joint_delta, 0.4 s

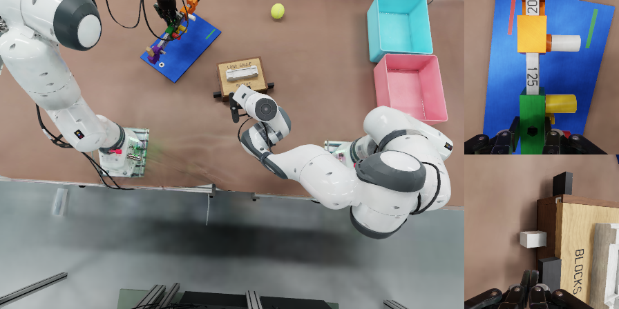R joints -27 -54 113 -139 60 160 -64, 222 -33 73, 49 13 -86, 83 22 51, 3. L joints -46 18 26 -117 -9 129 9, 532 320 140, -3 6 -100, -42 -91 -4, 28. Camera -246 9 1035, 22 1 -98, 6 -100 0

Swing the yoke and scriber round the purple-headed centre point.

R506496499494497492507499 L462428477490517477514472
